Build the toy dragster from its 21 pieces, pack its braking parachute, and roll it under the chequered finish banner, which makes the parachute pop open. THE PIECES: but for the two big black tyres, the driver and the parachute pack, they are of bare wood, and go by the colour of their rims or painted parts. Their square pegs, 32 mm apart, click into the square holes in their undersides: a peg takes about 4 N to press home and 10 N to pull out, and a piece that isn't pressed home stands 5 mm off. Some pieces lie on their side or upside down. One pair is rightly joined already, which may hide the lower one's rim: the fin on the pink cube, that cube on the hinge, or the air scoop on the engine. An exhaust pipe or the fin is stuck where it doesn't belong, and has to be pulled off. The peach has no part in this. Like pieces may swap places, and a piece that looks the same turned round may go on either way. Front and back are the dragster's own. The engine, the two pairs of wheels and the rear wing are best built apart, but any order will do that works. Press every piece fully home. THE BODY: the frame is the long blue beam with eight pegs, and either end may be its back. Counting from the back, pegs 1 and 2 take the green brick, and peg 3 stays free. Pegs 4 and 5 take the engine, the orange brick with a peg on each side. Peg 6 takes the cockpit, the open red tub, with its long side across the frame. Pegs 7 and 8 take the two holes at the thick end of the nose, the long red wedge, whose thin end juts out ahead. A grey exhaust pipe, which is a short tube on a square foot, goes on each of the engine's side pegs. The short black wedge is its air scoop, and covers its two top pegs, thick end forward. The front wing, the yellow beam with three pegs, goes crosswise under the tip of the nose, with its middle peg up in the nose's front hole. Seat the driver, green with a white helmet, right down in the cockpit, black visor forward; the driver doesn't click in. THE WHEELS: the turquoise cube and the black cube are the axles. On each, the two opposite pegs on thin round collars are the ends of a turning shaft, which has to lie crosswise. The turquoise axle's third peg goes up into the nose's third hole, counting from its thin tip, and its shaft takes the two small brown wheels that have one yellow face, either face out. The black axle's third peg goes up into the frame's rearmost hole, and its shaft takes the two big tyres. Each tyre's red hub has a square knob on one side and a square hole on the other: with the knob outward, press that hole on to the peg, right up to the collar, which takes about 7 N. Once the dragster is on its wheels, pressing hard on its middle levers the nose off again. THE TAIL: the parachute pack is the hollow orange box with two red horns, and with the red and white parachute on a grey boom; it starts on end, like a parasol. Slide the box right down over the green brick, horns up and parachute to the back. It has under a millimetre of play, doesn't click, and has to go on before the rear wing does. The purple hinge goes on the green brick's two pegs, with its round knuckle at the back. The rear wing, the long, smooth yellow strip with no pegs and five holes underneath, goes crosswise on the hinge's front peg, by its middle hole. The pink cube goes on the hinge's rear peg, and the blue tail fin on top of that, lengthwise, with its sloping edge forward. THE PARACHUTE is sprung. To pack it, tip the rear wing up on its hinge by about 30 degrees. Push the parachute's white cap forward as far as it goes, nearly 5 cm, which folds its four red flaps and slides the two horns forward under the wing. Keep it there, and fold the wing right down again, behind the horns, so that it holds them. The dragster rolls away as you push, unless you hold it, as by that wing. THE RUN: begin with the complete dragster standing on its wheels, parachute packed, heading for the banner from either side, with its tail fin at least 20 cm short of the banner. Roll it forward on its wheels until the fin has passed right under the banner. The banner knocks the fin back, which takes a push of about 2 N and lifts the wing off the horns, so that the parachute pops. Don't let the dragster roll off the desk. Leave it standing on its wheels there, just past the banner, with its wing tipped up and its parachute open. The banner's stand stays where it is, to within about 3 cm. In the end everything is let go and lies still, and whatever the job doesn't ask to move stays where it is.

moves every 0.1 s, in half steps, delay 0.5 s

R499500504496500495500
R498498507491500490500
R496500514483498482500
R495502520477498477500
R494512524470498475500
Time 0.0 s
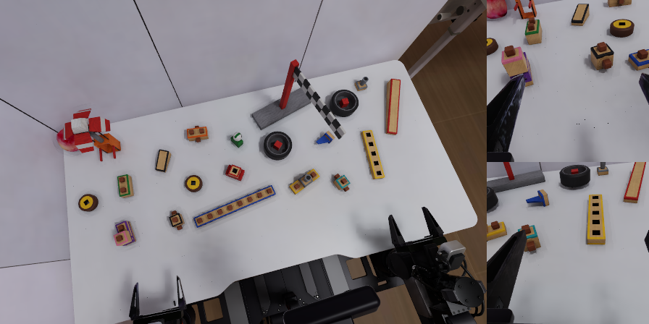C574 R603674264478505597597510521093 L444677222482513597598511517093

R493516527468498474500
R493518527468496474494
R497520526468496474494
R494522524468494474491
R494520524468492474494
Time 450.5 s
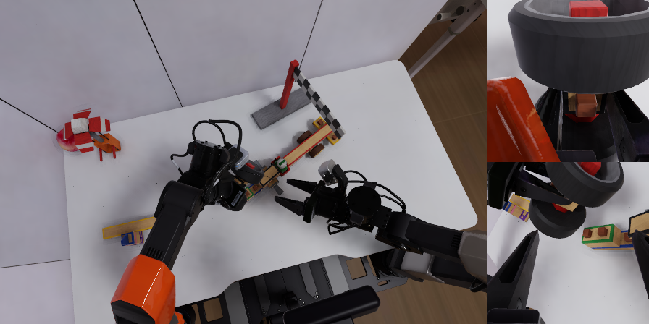C574 R519658274414534537551557565077 L494670281542586528577482439031

R458528474530492481500 L474500505495464495490
R458528474528492480500 L476500505493464496490
R466528476522492483500 L478498502492466494490
R474524480515494487500 L480498502494466493490
R484522488507496490500 L482500501495466495490
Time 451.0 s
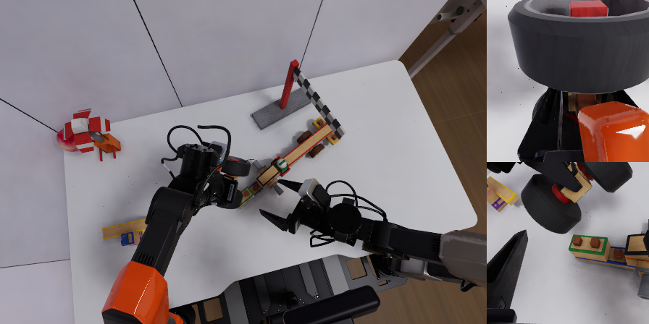C574 R512659271416533544553527580091 L489670283537586534591474467031

R491516490502496493500 L487500499492466494490
R496512493 L489500499492466494490
R496514493 L489500499493468496490
R496514493 L491498496493468496490
R498514492 L492498494492466494490
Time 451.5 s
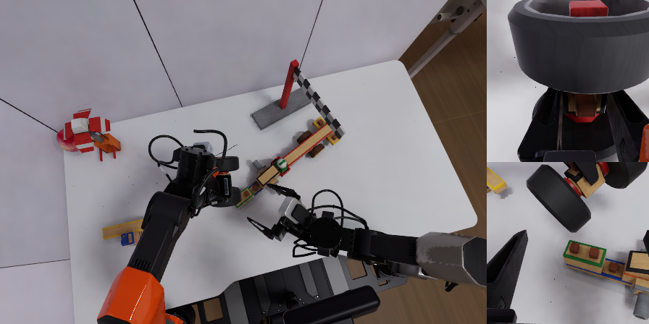C574 R505661268418532548552505585091 L484670284531587539595467499031

R498510494 L496496495494466493490
R499506498 L496496495494468493490
R499504498 L500498492493468496490
L502498491493466496490
L507498490494468493490
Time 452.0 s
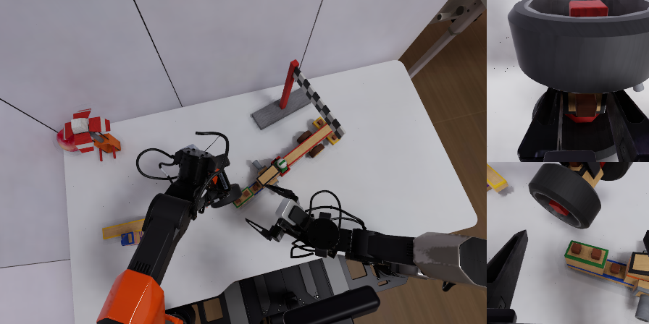C574 R504662267418533547551504586091 L481671283523588541588463530031

L509500489492468494490
L511500489493472496490
L514498490495480497490
L514500490496484499490
L509500493498488501490
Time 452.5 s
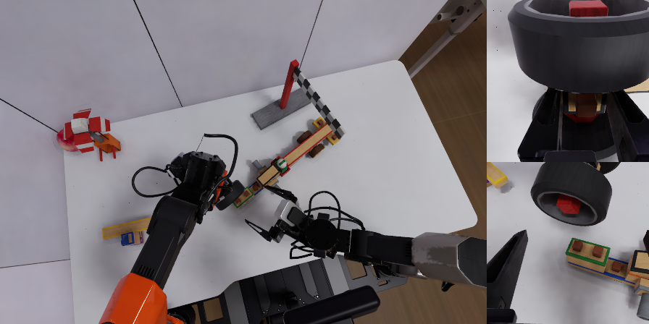C574 R504663267418534547551503586091 L481670282515590542572461558031

L511500495498492501490
L510500493498492499490
L510500493498492499490
L505500496
hold
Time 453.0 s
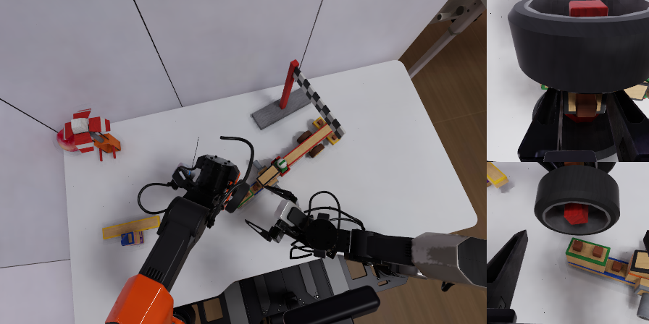C574 R504663267418534547551503586091 L484670279510591540556462574031

hold
hold
hold
hold
hold
